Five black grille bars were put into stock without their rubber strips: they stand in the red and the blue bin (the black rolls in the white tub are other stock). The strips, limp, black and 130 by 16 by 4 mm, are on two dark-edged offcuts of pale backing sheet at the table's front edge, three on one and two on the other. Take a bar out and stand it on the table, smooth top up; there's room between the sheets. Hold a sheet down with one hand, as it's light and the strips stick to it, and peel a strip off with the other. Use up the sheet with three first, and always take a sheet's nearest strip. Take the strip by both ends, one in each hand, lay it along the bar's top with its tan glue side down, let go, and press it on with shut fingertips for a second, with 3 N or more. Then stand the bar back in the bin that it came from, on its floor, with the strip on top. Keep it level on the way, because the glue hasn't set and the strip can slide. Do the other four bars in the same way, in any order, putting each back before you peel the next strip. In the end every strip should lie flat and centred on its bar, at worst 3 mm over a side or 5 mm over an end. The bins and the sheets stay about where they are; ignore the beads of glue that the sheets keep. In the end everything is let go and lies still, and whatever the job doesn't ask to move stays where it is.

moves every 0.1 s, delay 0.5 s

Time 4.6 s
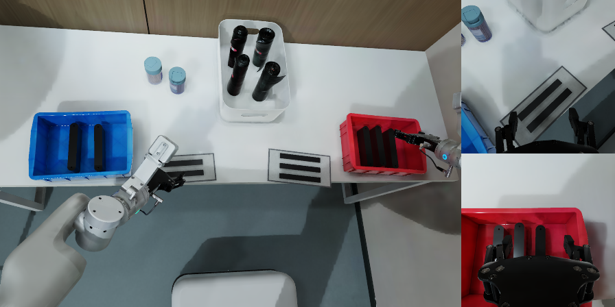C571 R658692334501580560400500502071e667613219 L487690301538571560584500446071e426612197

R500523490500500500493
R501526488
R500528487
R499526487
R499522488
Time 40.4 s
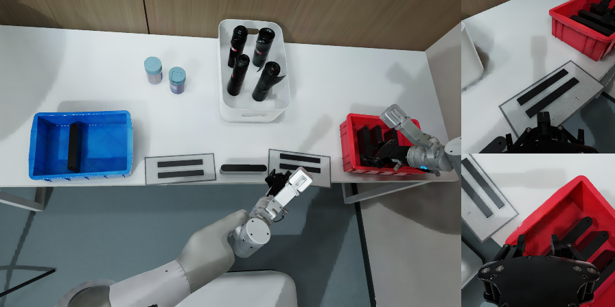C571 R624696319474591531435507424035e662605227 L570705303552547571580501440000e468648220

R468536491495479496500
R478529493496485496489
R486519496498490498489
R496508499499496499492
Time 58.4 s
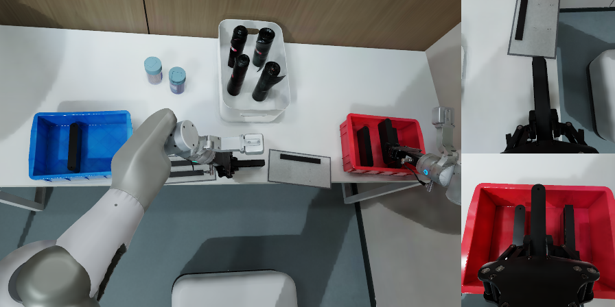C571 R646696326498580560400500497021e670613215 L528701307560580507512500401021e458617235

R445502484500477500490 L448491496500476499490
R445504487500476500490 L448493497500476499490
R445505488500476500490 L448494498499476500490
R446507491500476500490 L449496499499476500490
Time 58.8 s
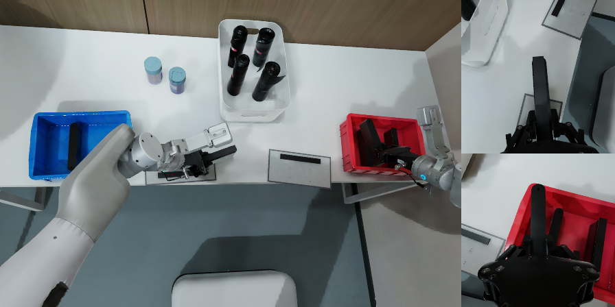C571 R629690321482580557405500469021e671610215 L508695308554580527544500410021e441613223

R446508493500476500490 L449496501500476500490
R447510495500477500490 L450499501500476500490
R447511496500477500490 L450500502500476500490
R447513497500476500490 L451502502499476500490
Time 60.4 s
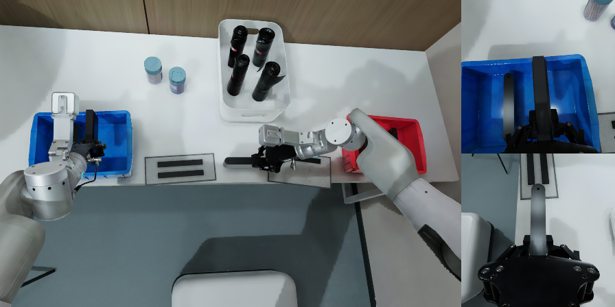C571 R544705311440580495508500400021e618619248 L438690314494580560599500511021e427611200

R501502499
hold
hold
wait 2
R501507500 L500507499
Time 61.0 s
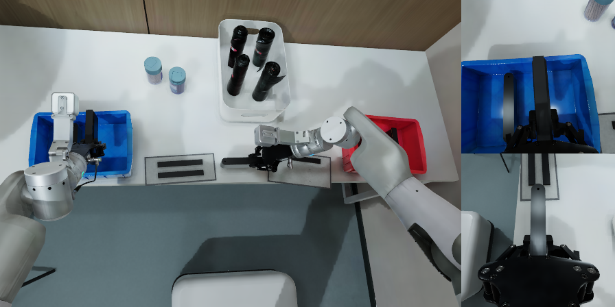C571 R542705311440580495508500400021e614620249 L438690314494580560599500511021e427611200

R501514500 L500515498
R499516499 L500527497
R499514499 L501534497
R499511499 L501536497
R499509499 L501534498
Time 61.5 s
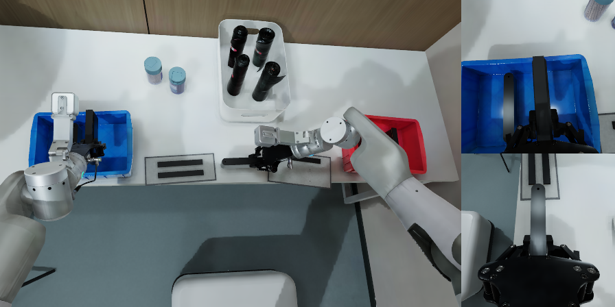C571 R543706311440580495508500400021e614620248 L438691314494580560599499511021e427612200

R498504499 L500525498
R498501500 L500518498
L499512499
L500510499
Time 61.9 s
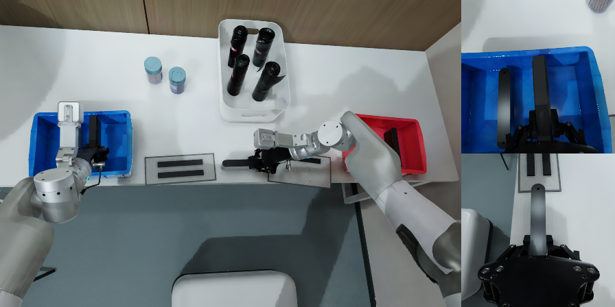C571 R544712311440580495508500400021e610624248 L438701314494579561599499511021e429615202

L501506499
L500502499
L500502499
hold
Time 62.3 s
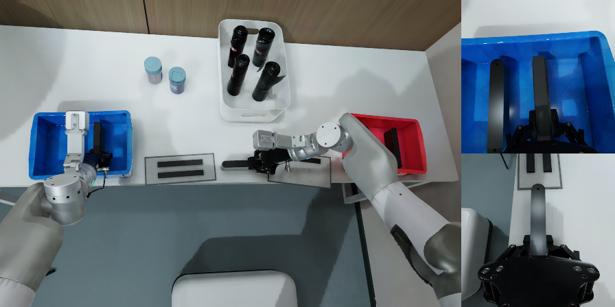C571 R544713312440580495508500400021e608625247 L438710313494580560599499511021e431619204

hold
L500501499
hold
hold
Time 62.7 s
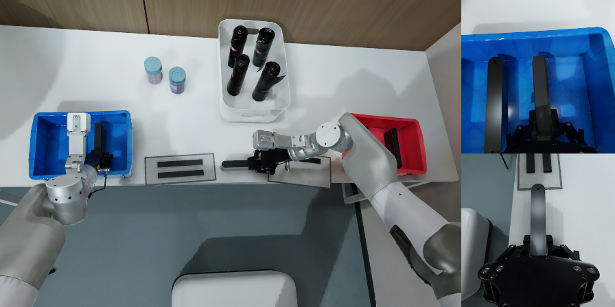C571 R543713311440580495508500400021e608625247 L438711313494579560599499511021e431619204

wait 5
R500500499500500500516 L500501499500500501516
R500500500500500500516 L500501499500500501516
R502500500500500500513 L501500500500500500512
L501497503
L501497503
L500498502
L500498501
R500490501 L499491506
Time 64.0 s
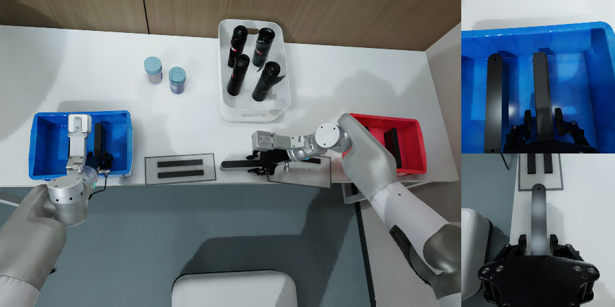C571 R543713311440580495508500400034e608625247 L438712312493580559599501511034e431620205

R500481501 L498483510
R508474503500501499500 L497471516
R514472503500501497500 L496464518
R533485507501503493500 L503463516502501500500
R548500509501504490500 L511467511502502500500
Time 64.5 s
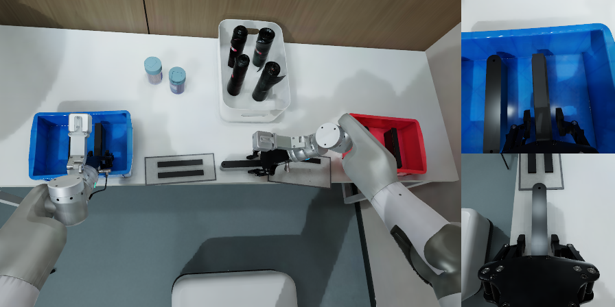C571 R543713311440580495508500400036e609624247 L438712313493580560599500511035e431619205

R558509509500505489488 L531482498503505499500
R557509508500505489488 L545493488504507499500
R558510508500505488492 L553504480503508499500
R557510508500505488500 L554506480504508498500
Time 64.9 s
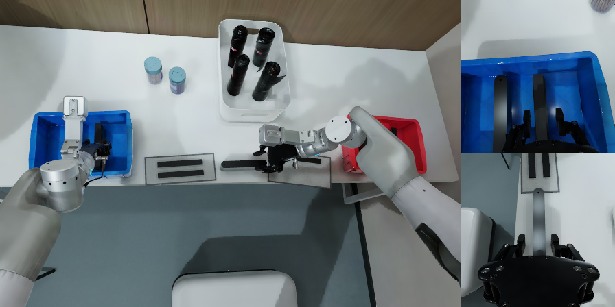C571 R548704312443582496507499400036e618618249 L438701319493580560599500511035e431617206

R556509509500505489500 L555507482504508498500
R555509509500505489500 L554508484504508499500
R540506506500503492500 L556507488504509499500
R525504504500502495500 L559508490504510499500
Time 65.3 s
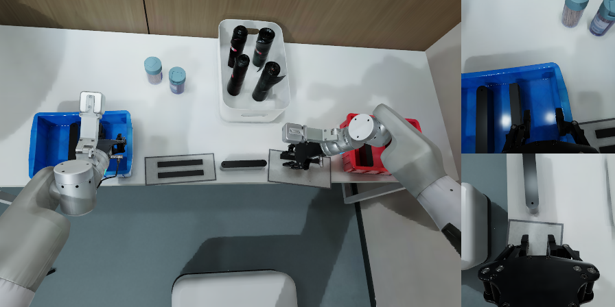C571 R571708315457590499500499400025e627614248 L452693318499576564600499503035e430615204

R511501502 L558508492504509499465
R504500500 L559509492504509498465
L560508493504509498477
L559508493504509498500
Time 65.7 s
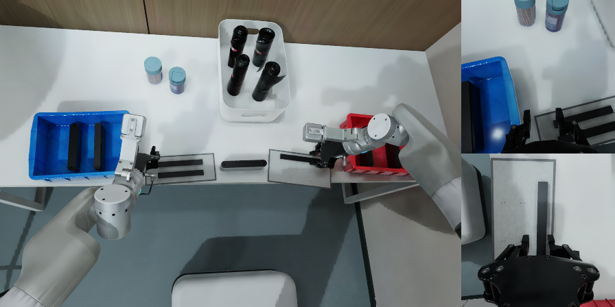C571 R593712317471596501494499400025e630613247 L473695312508571570600497492035e430617203

L560507493505509498500
L559508493504509499500
L560509493504509499500
L558507494505509498500
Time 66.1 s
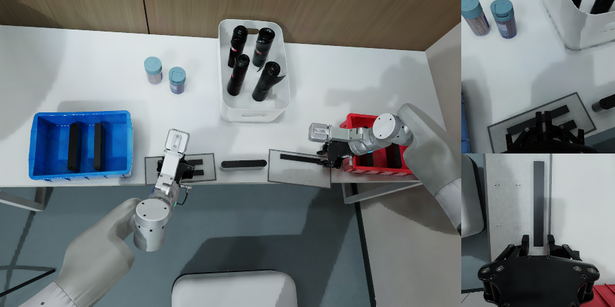C571 R597712318474597502492500400025e631613247 L496697309518566573598497479002e434623207

L558508493504509498500
L558508494504509499500
L559508494505509499500
L558508493504509498500
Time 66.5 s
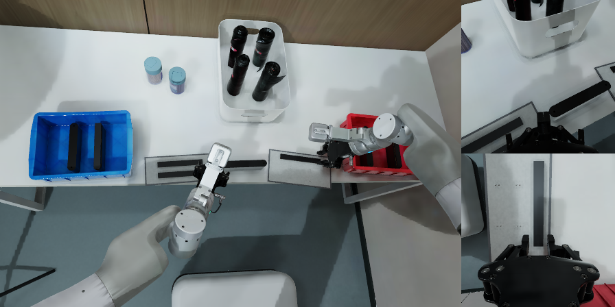C571 R597712318474597502492500400025e631613247 L520699307528560575594497467000e441630213

L558508493504509498500
L558507494505508499500
L545515496503506499500
L532521499502505499500
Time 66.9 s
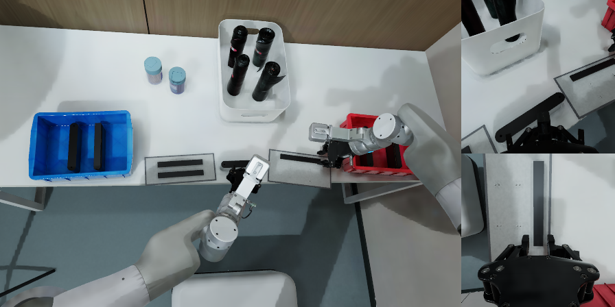C571 R597712318474597502492500400025e631613247 L546701305540553575589498454000e453638220

L513526502
L504525502
L499516501
L500506499
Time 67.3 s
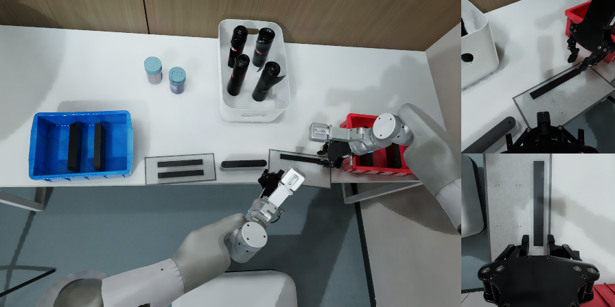C571 R597712318474597502492500400025e631613247 L566703303549548573583499445000e464643224

L501502499
hold
hold
hold
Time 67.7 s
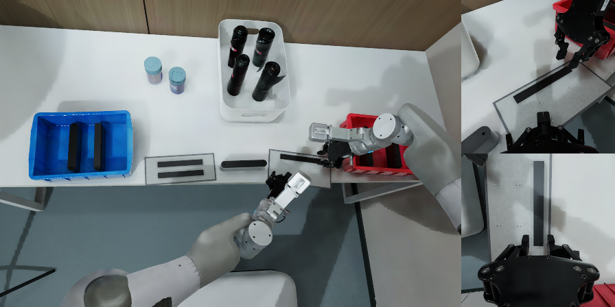C571 R597712318474597502492500400025e631613247 L571712304551546572582500442000e472646225

hold
hold
R500508500 L500507500
R500517499 L500513500
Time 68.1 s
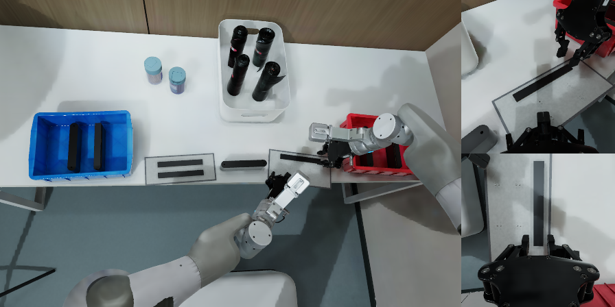C571 R597712318474597502492500400025e631613247 L571712304551547572582500442000e473647224

R498519498 L499515499
R498516498 L500512499
R498512500 L500509499
R498511500 L500507499
R498507499 L500504499
R498503498 L499504499
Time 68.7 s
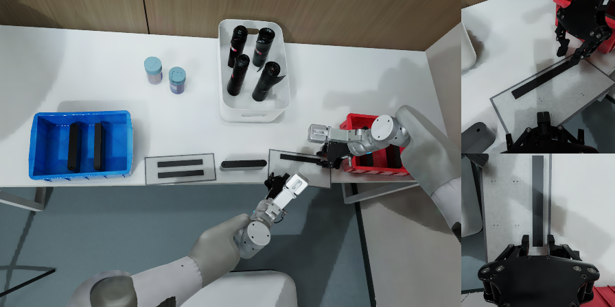C571 R598716318474597502492500400025e629615247 L571715304551546572581500442000e474648224

R498503498500500500486 L499504499
R498503498500500500486 L499504499
R498502498500500501490 L498504498
R499502499 L498503498
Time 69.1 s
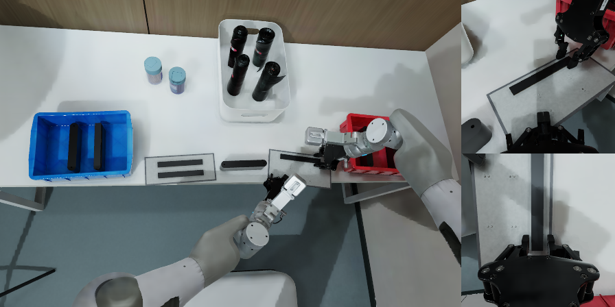C571 R598720318474597502492500400025e626618247 L572718304552546572581500442000e475649223

R499502499 L498503498
L498504498
R499501499500500500506 L499504498
L499503498
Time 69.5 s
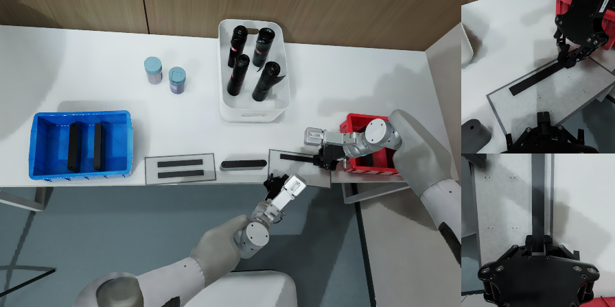C571 R598720318474597502492500400015e626619247 L572718304552546572582500442000e476649224

L499503499
L499503499
L499503499
L499503499
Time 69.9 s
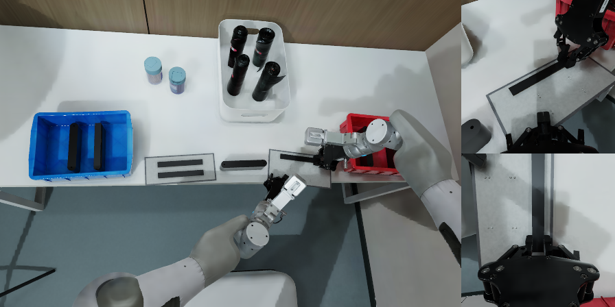C571 R598720318474596502492500400015e627618247 L572718304552546572581500442000e476649223

L499503499
L499503499
R498495500 L499503499
R497489500 L499503499
R495482501 L499503499
R493480502 L499503499
R491476504501499503500 L499503499
R489472505501500505500 L499503498
R490467504501501507500 L499503497
R491464502502500509500 L500504496
R497470497502500509500 L500503498
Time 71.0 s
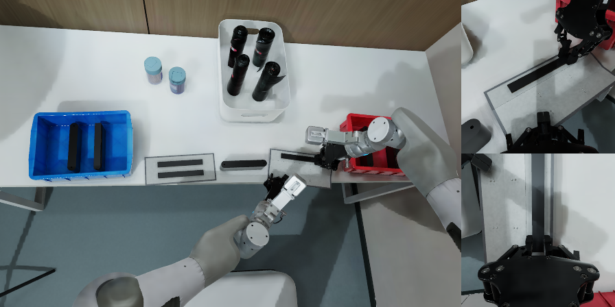C571 R597716318474597502492499400015e629615247 L572718304552546572582500442000e476649223

R500473496501500509500 L500503498
R499483498501500506500 L500503498
R499492501 L500503498
R498497501 L500503498
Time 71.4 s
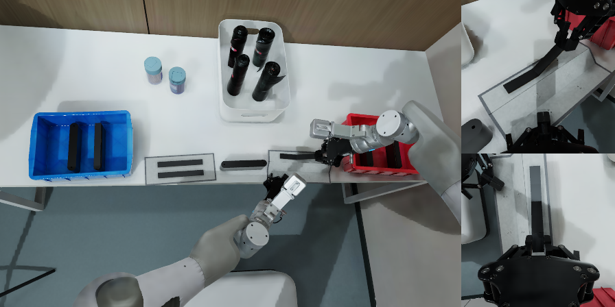C571 R593705317466594502492499400015e635610246 L572718304551546573582500442000e475649223

R499497502 L500503498
R499497502 L499503498
R499498502 L499503498
L500503498
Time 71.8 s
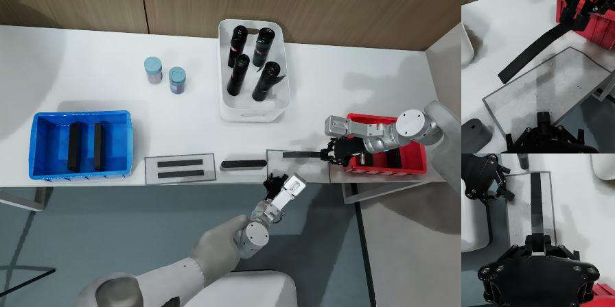C571 R593699316459591503492499400015e641606244 L572718304551546573582500442000e475649223

L500503498
L500503498
L500503498
R500498500 L499499501
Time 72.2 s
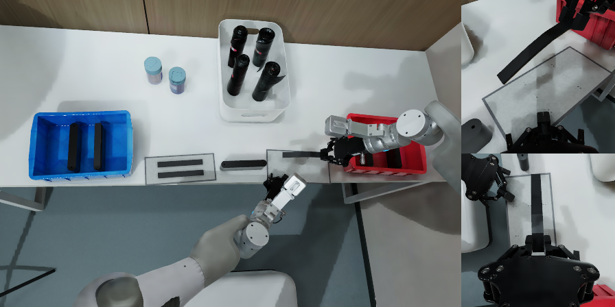C571 R593698316459591503492500400015e641606244 L572718304551546573582500442000e475649223

R500497500 L499495503
R500495500500500505500 L494482499
R499494500500500508500 L489469495
R492498498500499507500 L479466500501506500500
R481500495500498505500 L471471503501512500500
R468503493499496503500 L455478511502517500532
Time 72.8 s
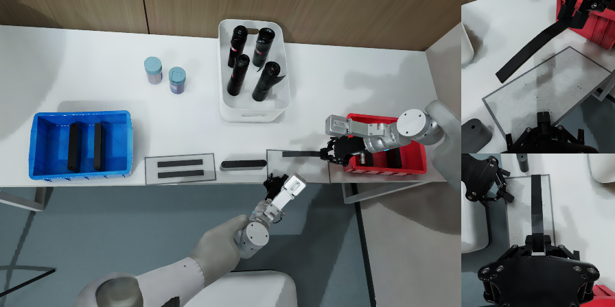C571 R593698317459591503492500400015e642606243 L572718304551547572581500442000e473648224

R459504492499495501500 L451483511501522500532
R456504492499495500500 L444485516502522502525
R457503492499495500500 L445484517503522502507
R457504492500495500500 L447484516502522501500
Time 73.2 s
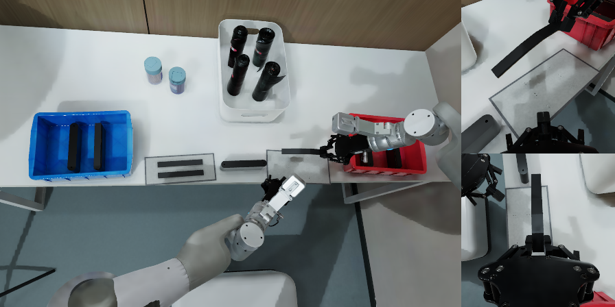C571 R589695317450586504493501400015e642607243 L564709301558548566575499434000e463642224

R458504492500495500500 L448485516502522501500
R460504492499495500500 L450486516503521501500
R460504493499496500500 L454487515502521501500
R471504494 L468490513502515501500
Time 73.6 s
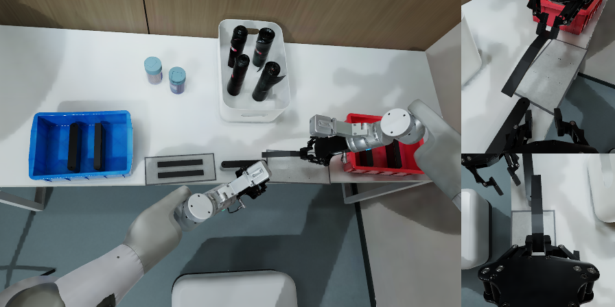C571 R575696315449586501499500400015e636608246 L548706302575549544552498414031e452632224

R481503495500498500500 L482490513502508501500
R493502498 L495493507502504500500
R497502498 L500493507
R500502499 L503494504
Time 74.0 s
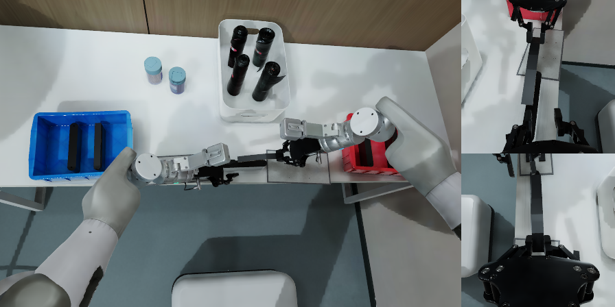C571 R558696313449586497506500400015e627609249 L527702304585549516520498402031e453627228

R500502499 L503494504
L502495504
L502495504
L502496502
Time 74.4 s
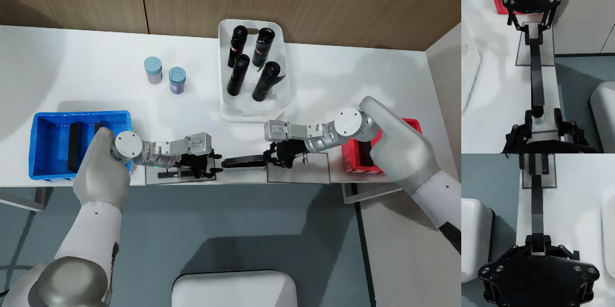C571 R551697312448586496508501400015e622610250 L520701307586551507509499400031e462628234

L501497501
hold
hold
hold
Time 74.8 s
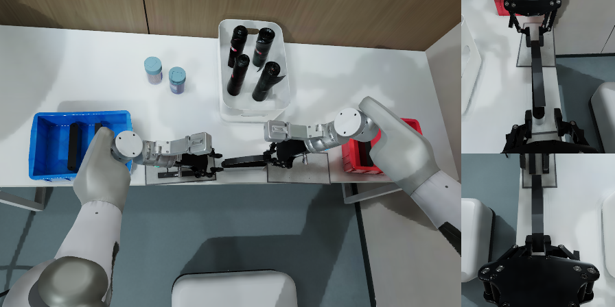C571 R551697312449586496508500400015e622610250 L520700307586550507509499400031e462628234

L507501502
L514503502500498500500
L518503501
L516503499
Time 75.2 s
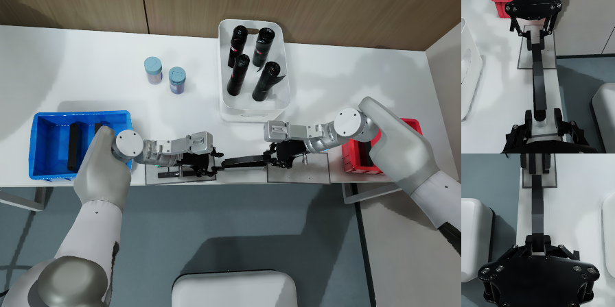C571 R551697312449586496508500400015e622610250 L520700308586550507509500400031e462627234

L509503499499500500480
L505502498499501500480
L500502499500500500486
L501502499
L501502499
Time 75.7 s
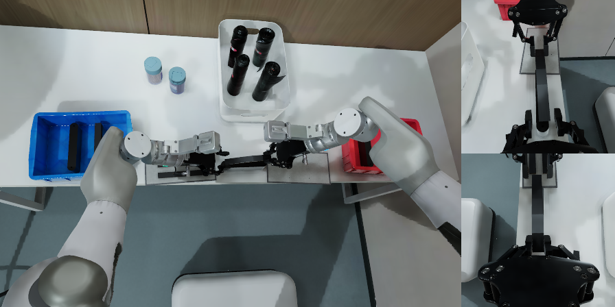C571 R551697312449586496508500400015e622610250 L525700309586550510511500401031e462628234

L500502499
L500502499499500501506
hold
hold
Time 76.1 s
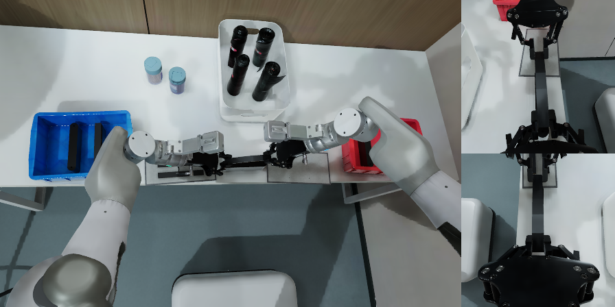C571 R551697312449586496508500400015e622610250 L527700309586550509510500401015e463628234

hold
hold
R500509500500500497500 L500505500500501504500
R500517500500500495500 L499510501499501508500
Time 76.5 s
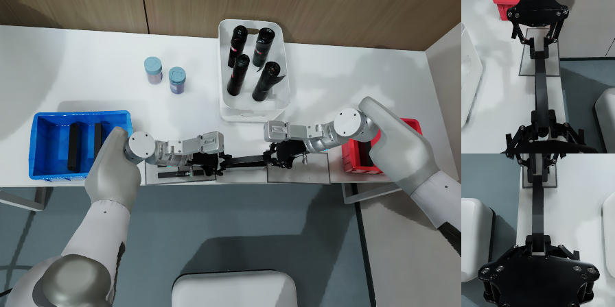C571 R551697312449586496508500400015e622611250 L527700309586550509511500401015e463628234

R501523500500500494500 L499512501499502511500
R501525501500500494500 L500511502499502512500
R501521500501500495500 L500509502499501509500
R501515500501500497500 L501508501500501505500
R501510500 L501507501
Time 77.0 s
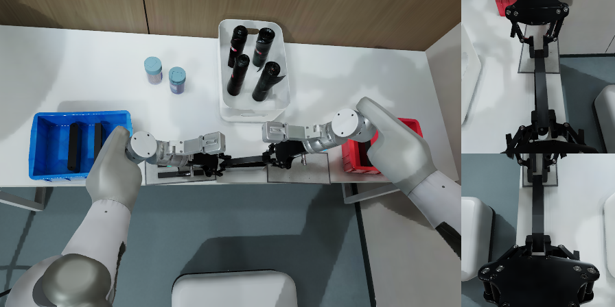C571 R551700312451587496509500400015e619612250 L526703309583555508510500401015e463627235

R500509500 L500507501
R500505500 L500505500
R500502499 L501503500
R500500500500500500514 L501501500500500500514
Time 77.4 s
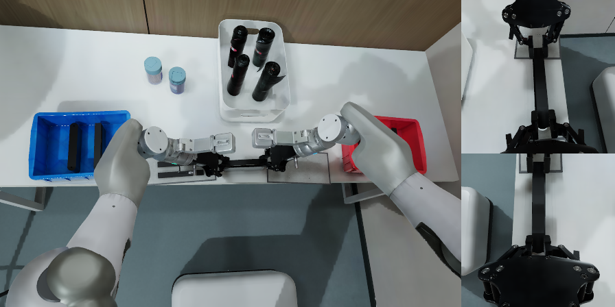C571 R551708312457590496509500400015e614615250 L526707309575565506508500400015e465625237

R500500500500500500513 L501501500500500500512
R501500500500500500509 L500501500500500500509
R501500499
R500500500
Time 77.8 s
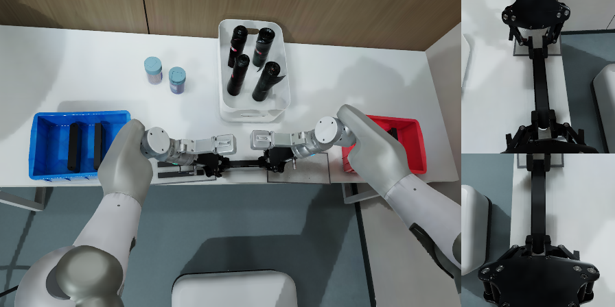C571 R551710312457590497508500400015e613616250 L526709309575566506508500400015e467626237

R501500501
hold
hold
hold
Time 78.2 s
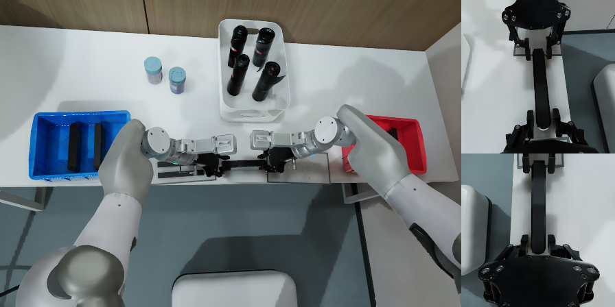C571 R551710311457590496509500400027e613616250 L526709309575566506508500400026e467626237

hold
hold
R500493500 L498492499
R499487500 L495484499
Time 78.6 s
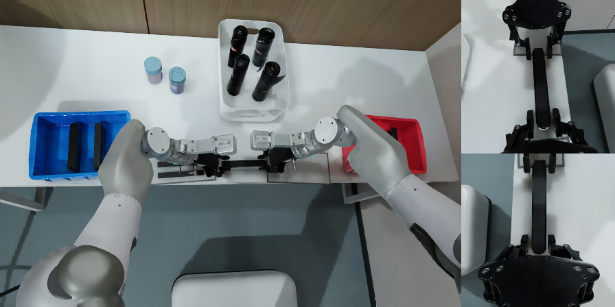C571 R551710312457590496509500400027e613616250 L526709309575566506508500400026e467626237

R492487501500500503500 L485475501500497500500
R484491500499500506500 L478470501500494500500
R479497498499500509473 L464476499499486501500
R475501496499500510473 L454484498498480502500
R476503496498500509484 L446491494497477502500
R475503496498500509500 L446492493498476502500
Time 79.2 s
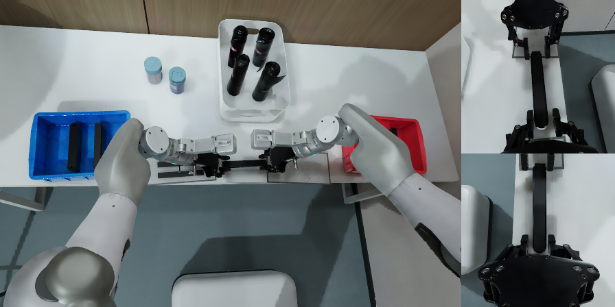C571 R551708312457590496508500400027e614615250 L525706308575566506508500400026e462623236

R483506497499500507500 L446494493497476502500
R491509497499500504500 L447495492497476502500
R496509498 L447496496497476502500
R496508498 L446497497497477502500
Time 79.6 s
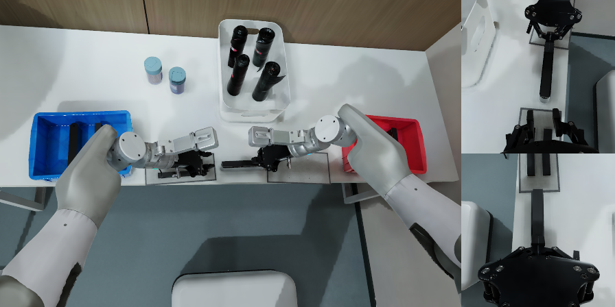C571 R543706311447584496508500400000e612617249 L510698308571568520530498405026e446616227

R498507498 L446497501497477502500
R498506497 L445497503497477502500
R498504498 L446498506497477502515
R499503498 L446498508497477503515
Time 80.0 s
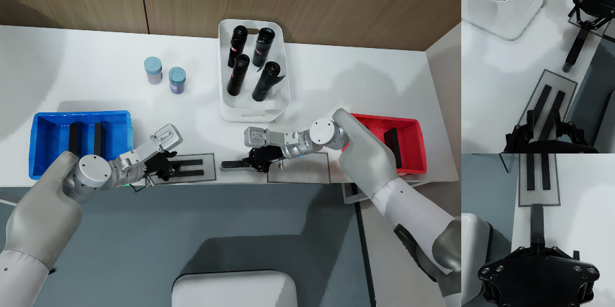C571 R537709311440580495508500400000e608622248 L486696307556571543565496424026e432611211

R499503497 L446499511498478503511
R499503497 L445499514498478502500
R500503497 L445500514497478502500
R500503497 L447499515497478502500
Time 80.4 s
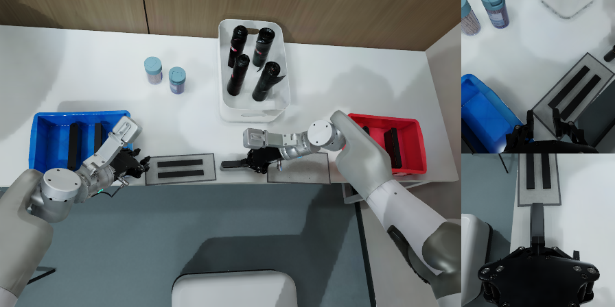C571 R537710311440580495508500400000e606623248 L464695309537575556586495450031e428608203

R500503497 L451499515498480502500
R500503497 L453499514498481502500
R500503497 L467500510498486501500
R500503497 L480499508499491500500
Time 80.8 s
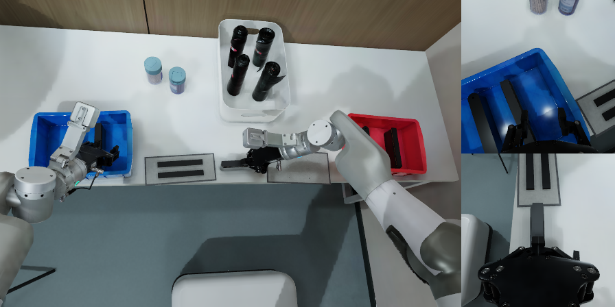C571 R537710311440580495508500400000e605623248 L444695314517577561597497476041e427608202

R500503497 L492498505500496500500
R500503497 L498498502
R500503497 L500498501
R500503497 L500498501
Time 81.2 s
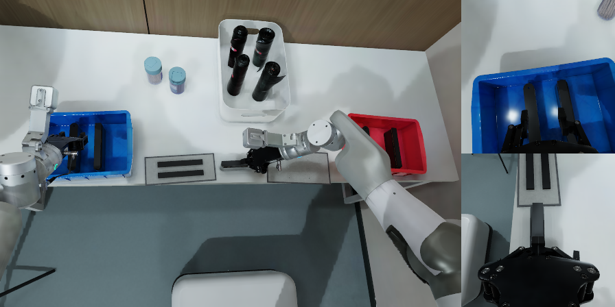C571 R537710311440580495508500400000e605623248 L424695320497580560600500505041e429610206

R500503497 L500498501
R500503497 L500498501
R500503497
R500503497
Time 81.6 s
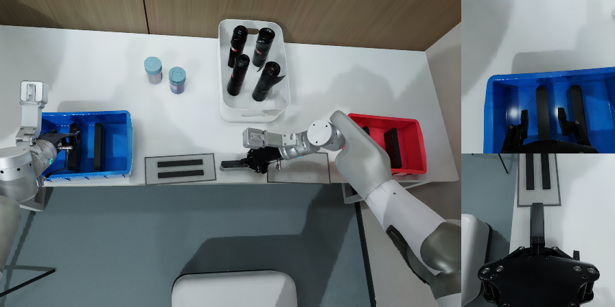C571 R537710311440579495508500400000e605623248 L421695321494580560599500510041e431611208

R500503497
R500503497
R500498499 L501509495
R500493501 L501519491
R505492501 L501529485
R509493502 L501532483
R513495501501500500540 L502528484
R512495500501499500540 L502523486
R510504499500499500534 L502519488
